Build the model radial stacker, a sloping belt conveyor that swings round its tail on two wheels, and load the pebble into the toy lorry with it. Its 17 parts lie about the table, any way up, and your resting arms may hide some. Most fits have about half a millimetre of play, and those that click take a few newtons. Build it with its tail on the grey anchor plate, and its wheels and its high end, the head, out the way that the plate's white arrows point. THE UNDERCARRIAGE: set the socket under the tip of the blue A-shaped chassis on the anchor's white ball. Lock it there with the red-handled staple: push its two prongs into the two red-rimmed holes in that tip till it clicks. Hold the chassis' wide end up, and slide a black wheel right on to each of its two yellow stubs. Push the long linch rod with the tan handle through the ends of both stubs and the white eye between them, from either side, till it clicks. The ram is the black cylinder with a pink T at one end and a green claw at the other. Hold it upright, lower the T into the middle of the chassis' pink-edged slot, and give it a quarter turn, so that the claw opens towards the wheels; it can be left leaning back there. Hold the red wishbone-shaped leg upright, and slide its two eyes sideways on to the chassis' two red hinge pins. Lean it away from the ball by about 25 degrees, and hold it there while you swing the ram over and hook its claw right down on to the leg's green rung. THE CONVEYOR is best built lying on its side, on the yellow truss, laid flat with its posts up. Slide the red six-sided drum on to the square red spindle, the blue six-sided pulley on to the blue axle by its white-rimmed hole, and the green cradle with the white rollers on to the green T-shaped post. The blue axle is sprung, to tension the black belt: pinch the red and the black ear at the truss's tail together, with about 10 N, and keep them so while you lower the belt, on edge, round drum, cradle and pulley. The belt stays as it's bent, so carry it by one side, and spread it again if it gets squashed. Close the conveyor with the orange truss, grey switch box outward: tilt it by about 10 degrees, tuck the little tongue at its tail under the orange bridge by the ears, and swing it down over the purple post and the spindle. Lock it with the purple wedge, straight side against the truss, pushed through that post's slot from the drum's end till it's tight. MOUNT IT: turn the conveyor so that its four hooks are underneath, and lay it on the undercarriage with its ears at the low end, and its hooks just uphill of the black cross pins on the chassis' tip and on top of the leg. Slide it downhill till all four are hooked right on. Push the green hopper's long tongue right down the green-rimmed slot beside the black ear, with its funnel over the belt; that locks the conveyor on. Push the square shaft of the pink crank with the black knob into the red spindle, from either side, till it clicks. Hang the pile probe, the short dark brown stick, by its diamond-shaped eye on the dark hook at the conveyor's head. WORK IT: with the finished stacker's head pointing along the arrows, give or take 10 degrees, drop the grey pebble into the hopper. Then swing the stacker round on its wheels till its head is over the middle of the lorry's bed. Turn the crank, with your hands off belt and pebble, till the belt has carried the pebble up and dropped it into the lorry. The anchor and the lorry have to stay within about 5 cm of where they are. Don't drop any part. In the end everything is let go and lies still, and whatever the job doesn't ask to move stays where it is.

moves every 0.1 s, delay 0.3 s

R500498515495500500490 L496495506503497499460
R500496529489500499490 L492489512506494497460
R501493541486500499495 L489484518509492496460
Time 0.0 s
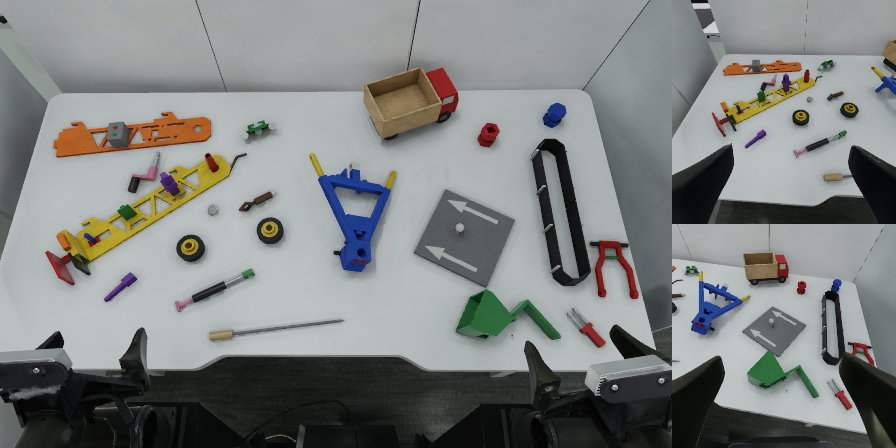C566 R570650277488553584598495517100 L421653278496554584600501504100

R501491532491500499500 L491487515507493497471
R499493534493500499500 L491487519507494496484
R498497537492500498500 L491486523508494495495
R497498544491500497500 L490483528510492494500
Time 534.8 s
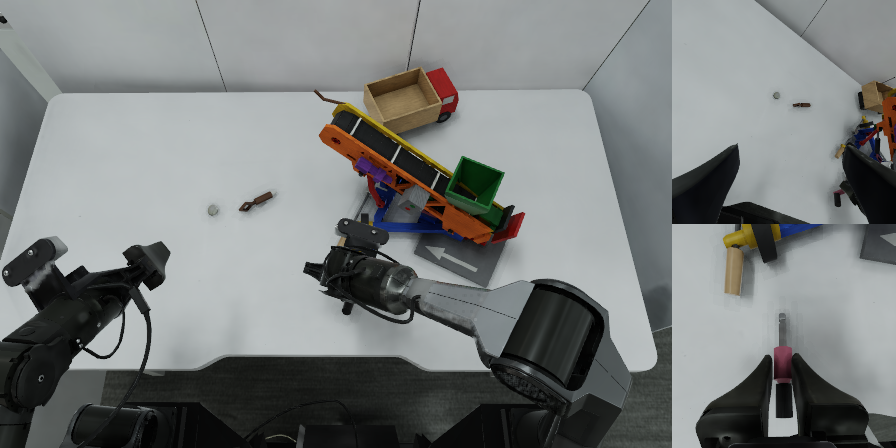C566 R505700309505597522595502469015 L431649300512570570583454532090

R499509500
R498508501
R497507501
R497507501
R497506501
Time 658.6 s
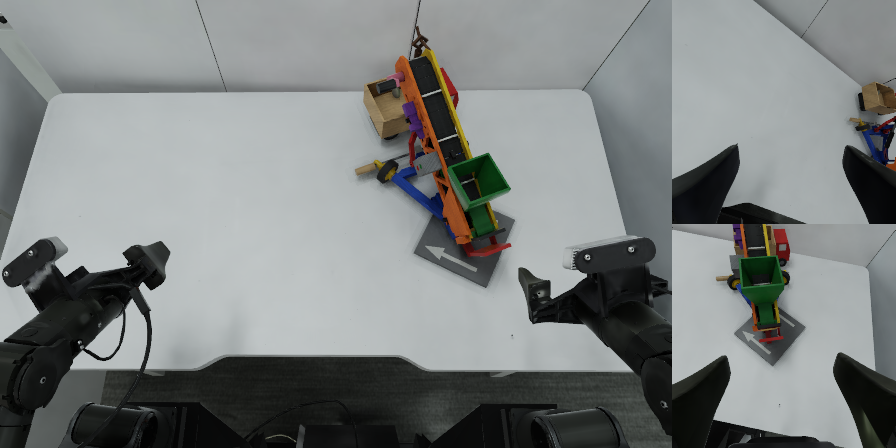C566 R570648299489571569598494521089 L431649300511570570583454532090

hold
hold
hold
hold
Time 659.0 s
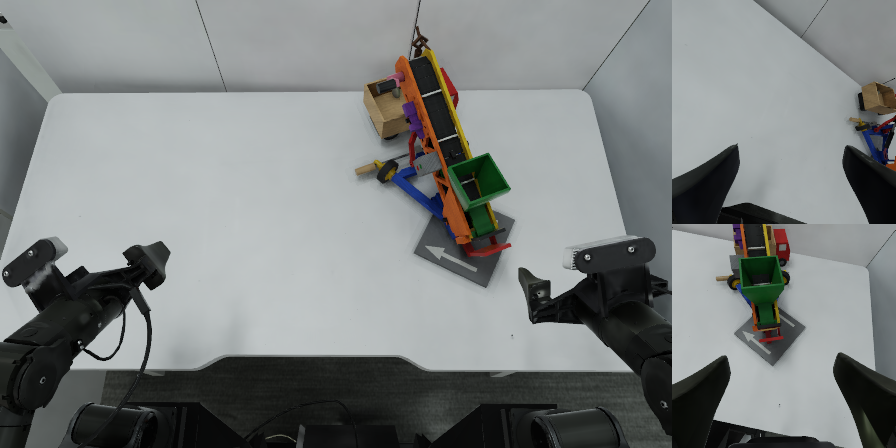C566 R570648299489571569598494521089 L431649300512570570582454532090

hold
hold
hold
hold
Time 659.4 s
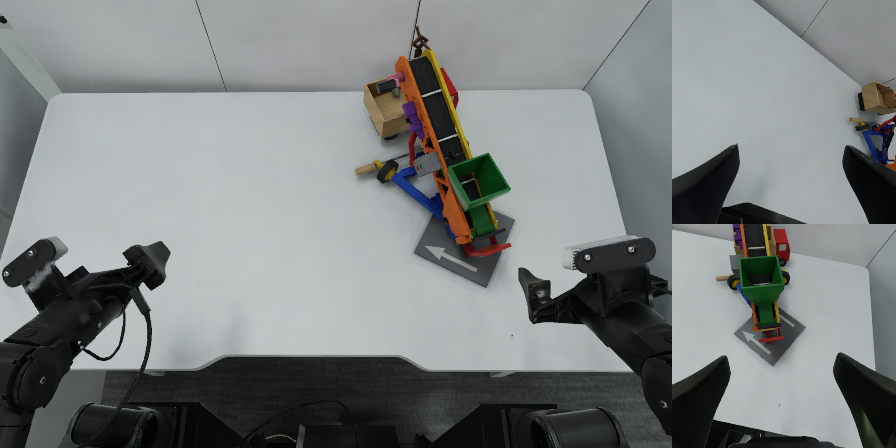C566 R570648299489571569598494521089 L431649300512570570582454532090

done
